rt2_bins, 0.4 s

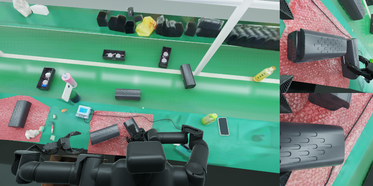R 261 70 45, 38 27 -88, 57 -82 0, 108. L 175 435 108, 30 -76 -58, -93 -37 0, 108. Camera 79 12 1280, 39 2 -92, 5 -100 0

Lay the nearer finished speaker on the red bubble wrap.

0 123 125 154 128 128 128 0 128 128 128 128 128 128 1
